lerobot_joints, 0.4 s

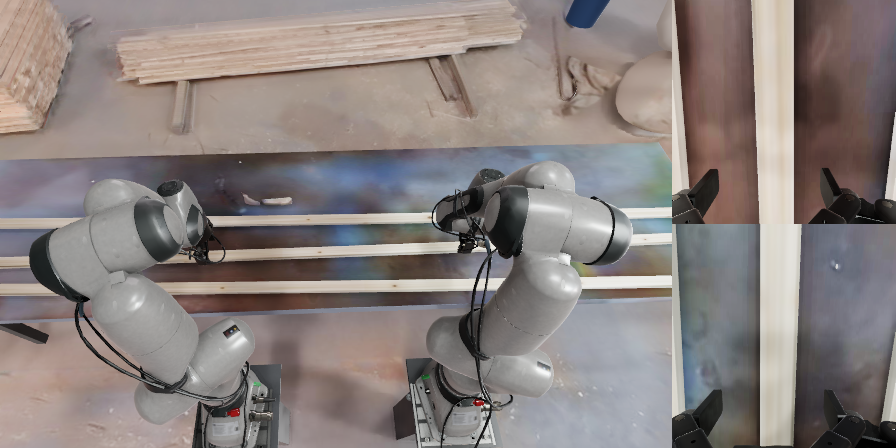R joints -24 13 9 -144 -4 156 76, 450 -420 49, 0 0 -100, -100 -2 0, 89. L joints 39 13 -22 -145 10 156 -82, 441 425 50, -1 -1 -100, 100 0 -1, 89. Camera -175 22 1178, 53 -2 -85, -4 -100 0
{"right_j1.pos": -23.7, "right_j2.pos": 12.7, "right_j3.pos": 8.8, "right_j4.pos": -144.1, "right_j5.pos": -3.9, "right_j6.pos": 156.4, "right_j7.pos": 76.1, "right_grip.pos": 100, "left_j1.pos": 39.2, "left_j2.pos": 13.3, "left_j3.pos": -21.7, "left_j4.pos": -144.6, "left_j5.pos": 9.8, "left_j6.pos": 155.5, "left_j7.pos": -81.6, "left_grip.pos": 100}

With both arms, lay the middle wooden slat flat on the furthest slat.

{"right_j1.pos": -23.6, "right_j2.pos": 12.8, "right_j3.pos": 8.4, "right_j4.pos": -143.8, "right_j5.pos": -4.1, "right_j6.pos": 156.5, "right_j7.pos": 77.3, "right_grip.pos": 100, "left_j1.pos": 37.9, "left_j2.pos": 13.2, "left_j3.pos": -20.8, "left_j4.pos": -144.2, "left_j5.pos": 11.2, "left_j6.pos": 156.1, "left_j7.pos": -83.7, "left_grip.pos": 100}
